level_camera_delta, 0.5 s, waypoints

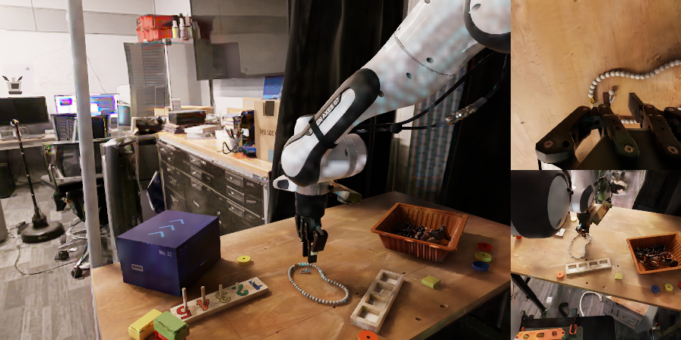R 123 416 758, 0 100 0, 28 0 -96, 25. Camera 466, -1 25 97, 100 3 0

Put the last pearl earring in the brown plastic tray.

R497535502500502500499
